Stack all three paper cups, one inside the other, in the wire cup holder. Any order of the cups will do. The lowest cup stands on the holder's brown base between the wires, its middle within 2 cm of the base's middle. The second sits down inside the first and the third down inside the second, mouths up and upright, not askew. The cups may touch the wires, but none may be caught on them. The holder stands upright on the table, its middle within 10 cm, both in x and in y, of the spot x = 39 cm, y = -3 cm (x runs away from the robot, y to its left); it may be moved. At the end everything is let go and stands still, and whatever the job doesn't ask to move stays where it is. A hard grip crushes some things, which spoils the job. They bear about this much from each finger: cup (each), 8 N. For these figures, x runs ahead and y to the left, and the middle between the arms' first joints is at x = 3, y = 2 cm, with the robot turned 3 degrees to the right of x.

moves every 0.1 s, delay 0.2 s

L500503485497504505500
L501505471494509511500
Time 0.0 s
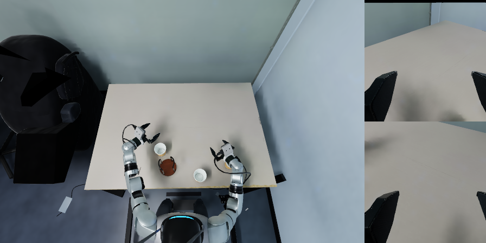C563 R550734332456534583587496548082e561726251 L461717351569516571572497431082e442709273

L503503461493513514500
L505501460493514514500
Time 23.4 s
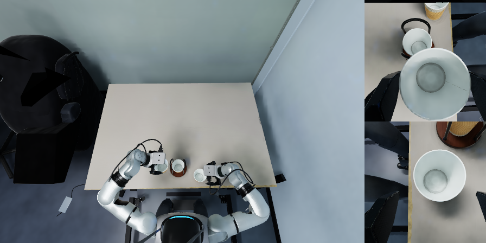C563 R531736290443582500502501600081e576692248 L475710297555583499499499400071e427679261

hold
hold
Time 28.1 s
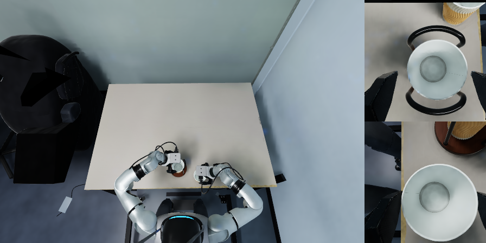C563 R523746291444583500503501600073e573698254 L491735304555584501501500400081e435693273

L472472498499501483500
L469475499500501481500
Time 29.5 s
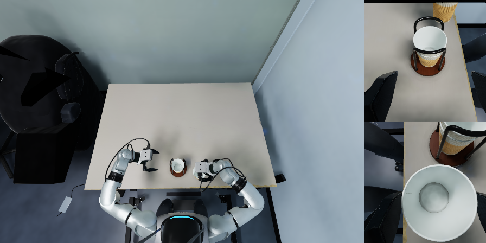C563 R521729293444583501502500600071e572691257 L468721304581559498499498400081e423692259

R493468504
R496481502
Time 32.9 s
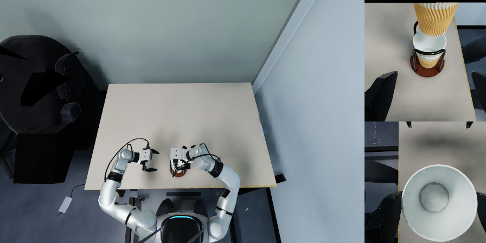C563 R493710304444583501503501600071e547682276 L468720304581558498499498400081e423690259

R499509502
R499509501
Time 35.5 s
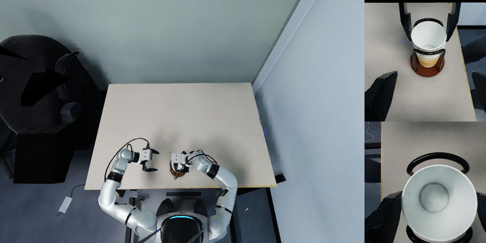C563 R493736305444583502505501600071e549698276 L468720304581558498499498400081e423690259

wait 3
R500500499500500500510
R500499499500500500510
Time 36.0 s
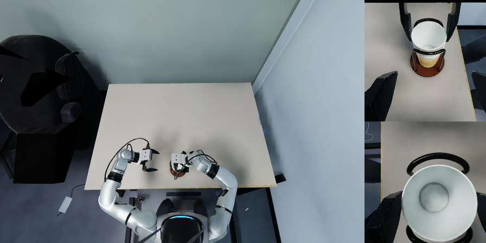C563 R493736305444583502505501600071e549698276 L468720304581558498499498400081e423690259

R510481499500500500507
R521462499
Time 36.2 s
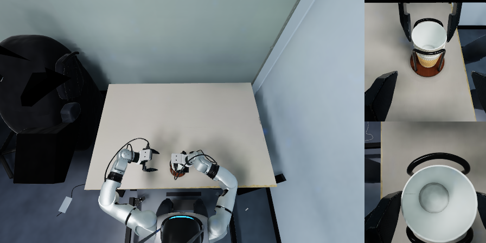C563 R492736304444583502504501600080e550698276 L468720304581558498499498400081e423690259

R527448499
R523445496
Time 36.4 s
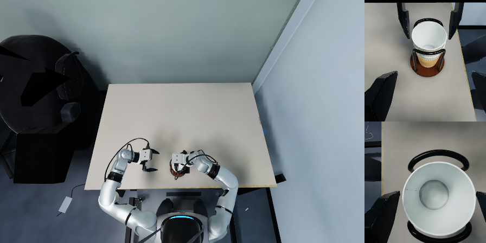C563 R497731305445584504506499600081e552695275 L468720304581558498499498400081e423690259

R513465496
R504484497
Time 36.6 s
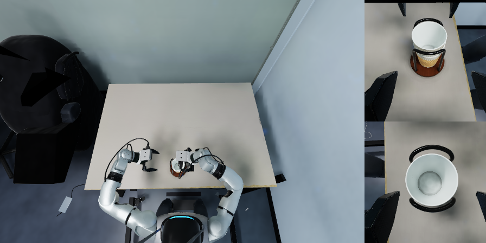C563 R501721305445583504505499600081e555689273 L468720304581558498499498400081e423690259

R500497498
R500497500
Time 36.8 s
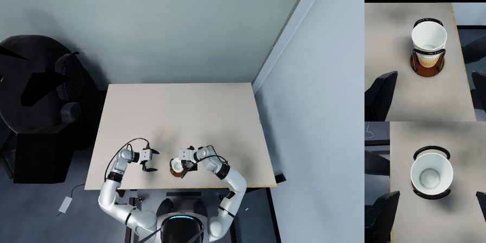C563 R502718304445583503504499600081e555687273 L468720304581558498499498400081e423690259

R500497500
R500497501
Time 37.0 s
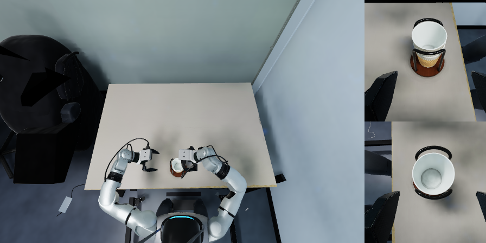C563 R502718304445583502504500600081e555687273 L468720304581558498499498400081e423690259

R500497501
R500498501
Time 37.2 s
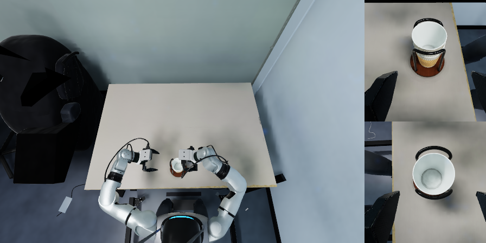C563 R502718304445583502504500600081e555687273 L468720304581558498499498400081e423690259

hold
hold
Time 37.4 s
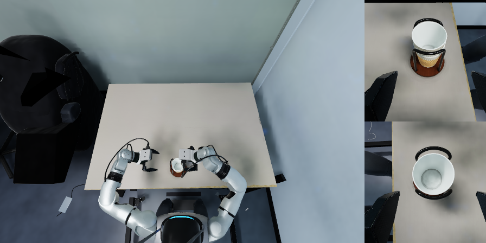C563 R502717304444583502504500600081e555687272 L468720304581558498499498400081e423690259

hold
hold
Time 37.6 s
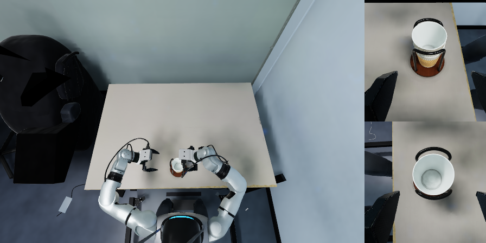C563 R502717304444583502504500600081e555687272 L468720304581558498499498400081e423690259

hold
hold
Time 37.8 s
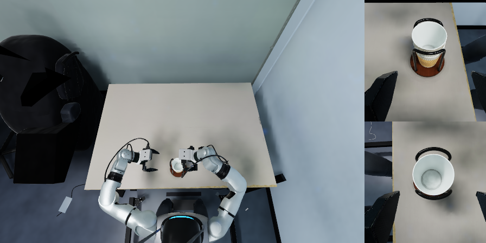C563 R502717304444583502504500600081e555687272 L468720304581558498499498400081e423690259

hold
hold
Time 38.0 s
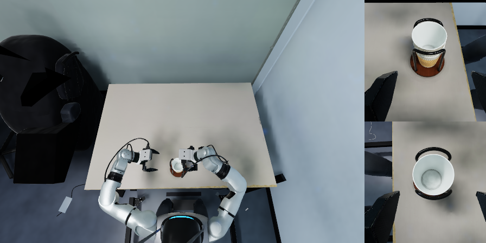C563 R502717304444583502504500600081e555687272 L468720304581558498499498400081e423690259

hold
hold
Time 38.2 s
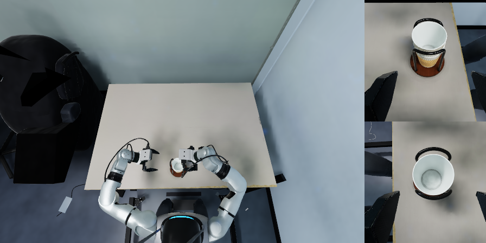C563 R502717304444583502504500600081e555687272 L468720304581558498499498400081e423690259

hold
hold
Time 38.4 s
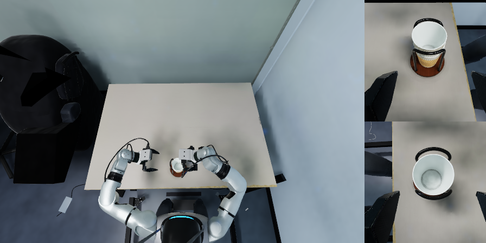C563 R502717304444583502504500600081e555687272 L468720304581558498499498400081e423690259

hold
hold
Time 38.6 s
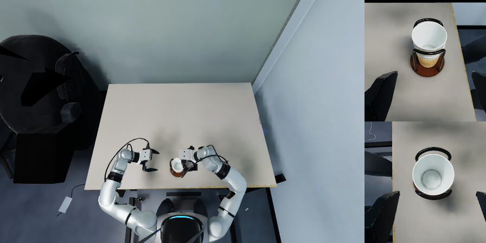C563 R502717304444583502504500600081e555687272 L468720304581558498499498400081e423690259

done
